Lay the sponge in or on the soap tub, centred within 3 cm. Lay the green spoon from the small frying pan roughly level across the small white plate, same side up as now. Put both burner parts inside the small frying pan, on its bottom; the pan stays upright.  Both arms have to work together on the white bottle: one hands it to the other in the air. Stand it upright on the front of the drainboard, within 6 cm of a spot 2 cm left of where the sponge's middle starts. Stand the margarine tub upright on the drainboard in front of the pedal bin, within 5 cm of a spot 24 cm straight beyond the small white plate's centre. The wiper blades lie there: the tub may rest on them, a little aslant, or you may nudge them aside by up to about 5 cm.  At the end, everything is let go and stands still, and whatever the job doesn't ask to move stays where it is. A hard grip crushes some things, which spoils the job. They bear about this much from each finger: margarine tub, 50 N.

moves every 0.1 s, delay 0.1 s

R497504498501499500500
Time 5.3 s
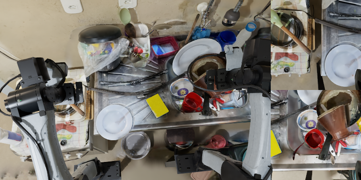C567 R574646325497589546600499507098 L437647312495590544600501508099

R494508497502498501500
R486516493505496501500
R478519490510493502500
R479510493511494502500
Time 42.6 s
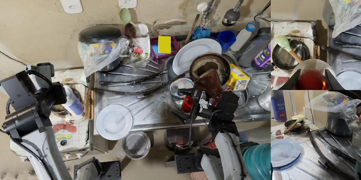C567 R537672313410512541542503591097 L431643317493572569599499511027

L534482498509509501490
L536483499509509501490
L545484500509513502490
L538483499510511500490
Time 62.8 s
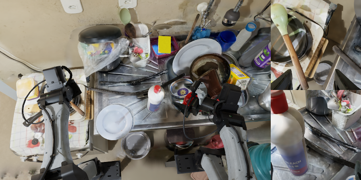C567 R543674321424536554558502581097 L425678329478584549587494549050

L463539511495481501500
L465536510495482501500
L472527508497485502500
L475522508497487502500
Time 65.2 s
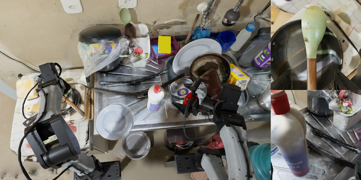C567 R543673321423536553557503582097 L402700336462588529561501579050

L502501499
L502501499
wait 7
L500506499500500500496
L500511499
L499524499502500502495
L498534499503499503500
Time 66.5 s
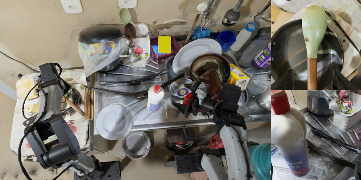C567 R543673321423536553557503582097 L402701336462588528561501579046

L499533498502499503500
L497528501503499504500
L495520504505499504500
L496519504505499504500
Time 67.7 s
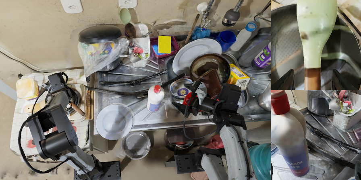C567 R543673321423536553557503582097 L401718335459586530560501580045

L500511498501500501495
L500509497501500501495
L501506497
L501506497
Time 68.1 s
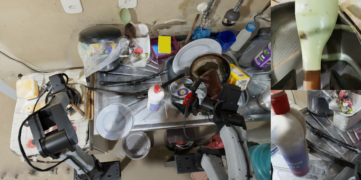C567 R543673321423536553557503582097 L401719336459586530560501580040

L501505497
L500505497
L500504497
L500502499
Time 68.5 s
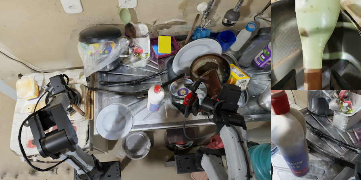C567 R543673321423536553557503582097 L401720335459586531560501580040

hold
hold
hold
L500500499499500500494
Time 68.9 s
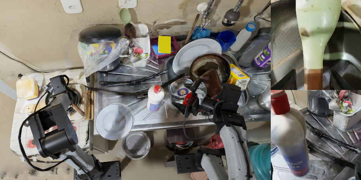C567 R543673321423536553557503582097 L401721335458585531560500580040

L500501499499500500494
hold
hold
hold
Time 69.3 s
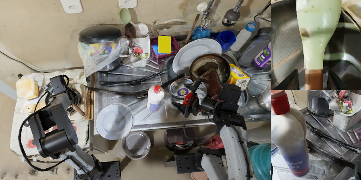C567 R543673321423536553557503582097 L401721335458585531560501580035

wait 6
L500500500500500500466
L500499500500500500466
L500500500500500500484
L500500500500500500483
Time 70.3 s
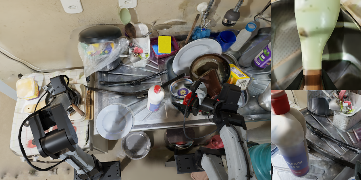C567 R543673321423536553557503582097 L401721335458585531560501580018

L500499500500500500483
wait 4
L500495500
L500490500
L501476500
L502463499
L508453497500505500490
L513445497502509501490
L522449495503516501490
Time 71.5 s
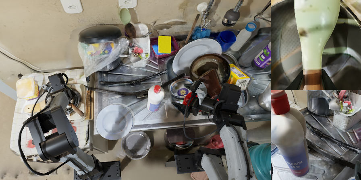C567 R543673321423536553557503582097 L402715332459587527561503580018

L533460493502523500490
L542471490501528499490
L547482484499531498490
L548485483498532498490
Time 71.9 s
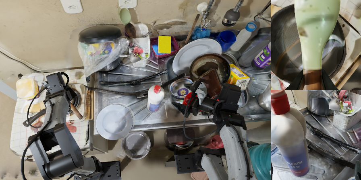C567 R543673321423536553557503582097 L409704329464586535573504568018

L548484484499532498490
L548482486500532499490
L549483485500533498490
L550486483500533498490
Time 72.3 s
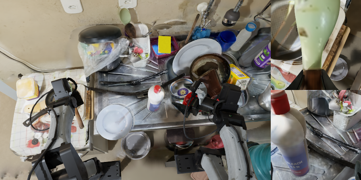C567 R543673321423536553557503582097 L422701324475588540589505545018

L551488482500533498490
L540491487500525498490
L540493487500525498490
L542495486500526497490
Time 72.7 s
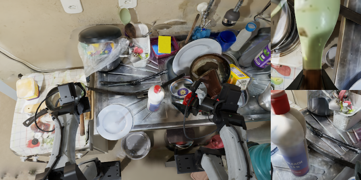C567 R543673321423536553557503582097 L434698319486590542598505520018

L536495488501521497490
L539494487501523497490
L542494486501524497490
L537495488501521497490
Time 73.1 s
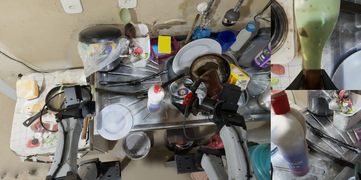C567 R543673321423536553557503582097 L443698316495591542600505501018

L539495485501522496490
L541496484501524496490
L536496486501521496490
L536496486501521496490
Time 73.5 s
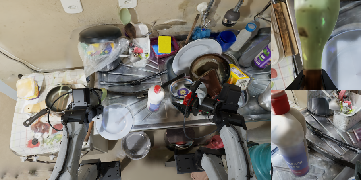C567 R543673321423536553557503582097 L454698312504592540598504481018

L534496487501519496490
L536496486501520496490
L528496488502515496490
L523496490502513496490
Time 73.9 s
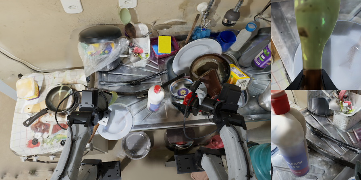C567 R543673321423536553557503582097 L461698309510592537594503466018

L521496491502512496490
L522495491501512496490
L521495491501512496490
L519495492502511496490
